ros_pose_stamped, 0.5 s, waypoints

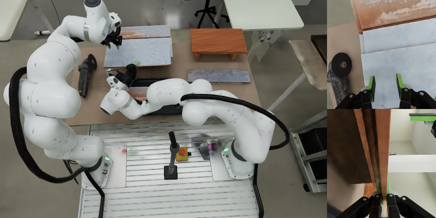R 503 145 148, 87 -49 -1, 1 0 100, 9. L 592 275 207, 21 0 -98, -10 -99 -2, 47. Camera -229 18 1069, 42 -1 -91, -6 -100 -2
right_pose: {position: {x: 0.5028, y: 0.1452, z: 0.1476}, orientation: {x: 0.612, y: 0.361, z: 0.355, w: 0.607}}
right_gripper: {position: 0.0094}
left_pose: {position: {x: 0.5916, y: 0.2746, z: 0.2067}, orientation: {x: -0.993, y: 0.052, z: -0.104, w: 0.004}}
left_gripper: {position: 0.0472}

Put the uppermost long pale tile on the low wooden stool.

right_pose: {position: {x: 0.5013, y: 0.0795, z: 0.1796}, orientation: {x: 0.610, y: 0.359, z: 0.357, w: 0.609}}
right_gripper: {position: 0.0000}
left_pose: {position: {x: 0.5482, y: 0.3559, z: 0.2137}, orientation: {x: -0.968, y: 0.075, z: -0.174, w: 0.164}}
left_gripper: {position: 0.0727}
